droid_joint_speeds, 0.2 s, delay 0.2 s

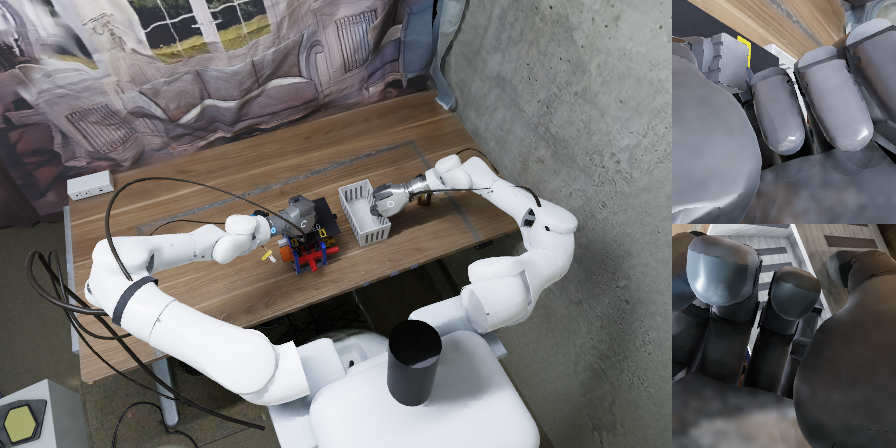R joints -20 -68 -50 -89 -116 31 -46, 547 -249 77, 69 4 -72, -2 -100 -7, 1, tips -41 -160 226, -41 -168 225, -8 -128 156, 13 -124 144, 20 -139 139. L joints -51 46 143 -112 87 13 9, 542 13 174, 86 -12 -50, -10 -99 6, 20, tips -51 156 223, -50 185 224, -16 144 139, 0 148 130, 17 150 127. Camera -195 170 1238, 52 -19 -83, -34 -94 0

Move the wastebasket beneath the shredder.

[0.01, 0.00, -0.01, 0.01, 0.00, -0.01, -0.01, 1.00, 0.000, 0.000, 0.000, 0.000, 0.000, 0.000, 0.000, 0.000, 0.000, 0.000, 0.000, 0.000, 0.000, 0.000, 0.000, 0.00, 0.00, 0.00, 0.00, 0.00, 0.00, 0.00, 1.00, 0.000, 0.000, 0.000, 0.000, 0.000, 0.000, 0.000, 0.000, 0.000, 0.000, 0.000, 0.000, 0.000, 0.000, 0.000]
